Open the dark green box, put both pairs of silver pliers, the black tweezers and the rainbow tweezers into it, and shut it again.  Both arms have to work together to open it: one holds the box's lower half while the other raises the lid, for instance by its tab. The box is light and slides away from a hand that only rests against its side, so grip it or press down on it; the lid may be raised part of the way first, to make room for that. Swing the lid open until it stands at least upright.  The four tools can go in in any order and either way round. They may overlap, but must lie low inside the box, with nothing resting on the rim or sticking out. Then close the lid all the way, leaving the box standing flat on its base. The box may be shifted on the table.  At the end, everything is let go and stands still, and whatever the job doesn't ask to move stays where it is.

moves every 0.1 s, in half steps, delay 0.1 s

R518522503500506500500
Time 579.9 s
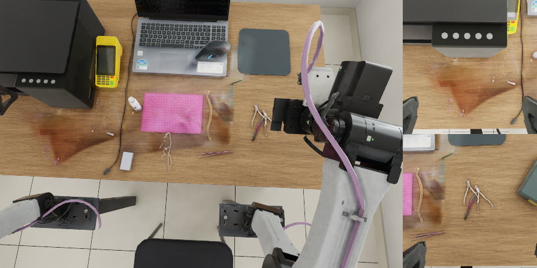C576 R553625294502589545600502492090 L376624305506588547600496495090

R536544504498512500500
R566582506498524500490
R583600513500528498490
R596608519505532497488
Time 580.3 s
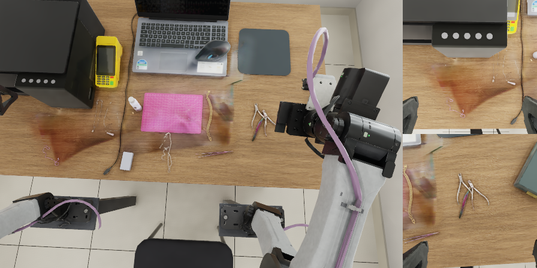C576 R559635293504591541599503484084 L376624305506588547600496495090

R601604528507532495493
R606602535509534493489
R608608537507534493493
R610612535507536493490
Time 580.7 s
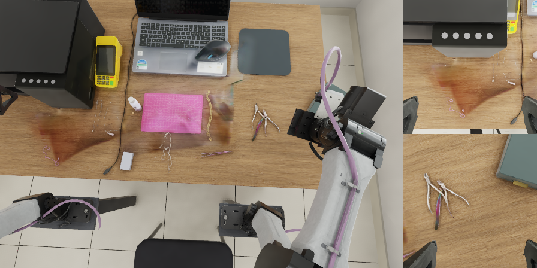C576 R573654293511592537594502466070 L376624305506588547600496495090

R610612533507536493493
R607602531507536493490
R601594530507534491494
R583568527507526491494
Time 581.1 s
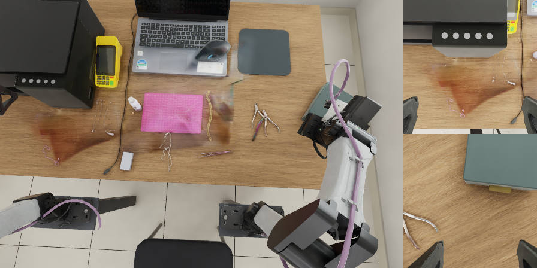C576 R588674295517593532586501449059 L376624305506588547600496495090

R565552522507522491500
R542526517507514493500
R523512510505508495500
R512506504502506498500
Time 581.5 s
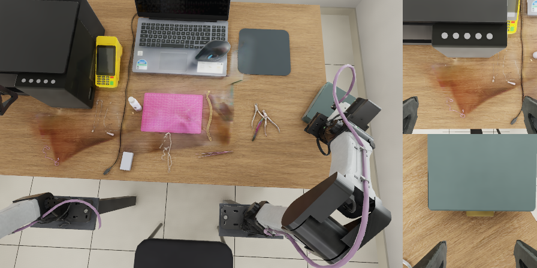C576 R597682298523592532581500441055 L376624305506588547600496495090

R506508501
R502508498
R502508498
R502508498
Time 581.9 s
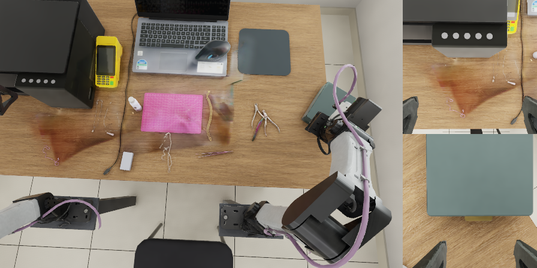C576 R598682299524591533580500440055 L376624305506588547600496495090

R502506498
R500504498
hold
hold
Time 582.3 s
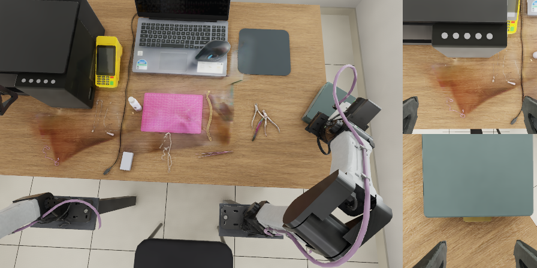C576 R598683298524592532580500439055 L376624305506588547600496495090

hold
R500512500
R500522500
R502542502
R503554505
R509554509
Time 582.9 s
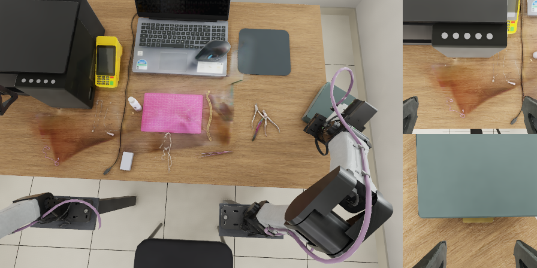C576 R598687298524592531580500439055 L376624305506588547600496495090

R512548514
R515530519505500495500
R515518521505500495500
R512506516505500497500
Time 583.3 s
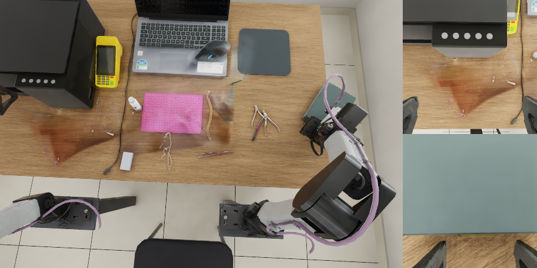C576 R599695299523592530579500439055 L376624305506588547600496495090

R508502513
R504498511
R505496509
R503496509
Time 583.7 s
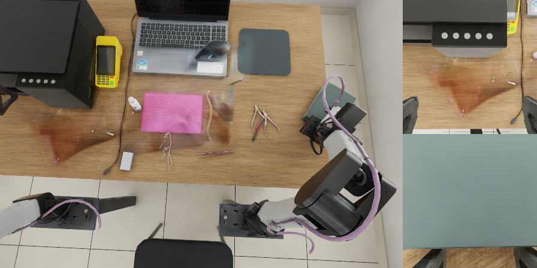C576 R600696300524592531579500439055 L376624305506588547600496495090

R503496509
R503496509
R503496507
R503494507
R503494507
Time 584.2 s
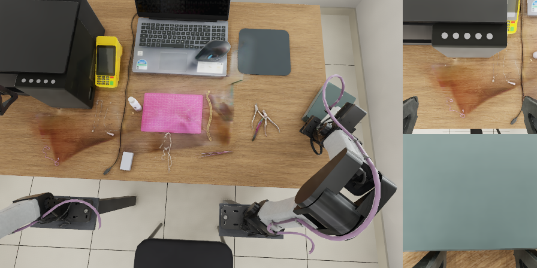C576 R600697300524592531579500439055 L376624305506588547600496495090

R501496504
hold
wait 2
R500500502500500500495
R501500504500500500495
